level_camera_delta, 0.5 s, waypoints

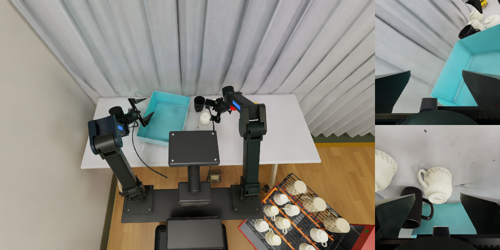R 154 906 552, -43 89 14, -29 1 -96, 75. L -210 788 533, 71 16 69, 34 78 -53, 84. Camera 993, 0 88 47, 100 0 0

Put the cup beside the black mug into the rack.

R482497509501499505501 L500500500500500500501
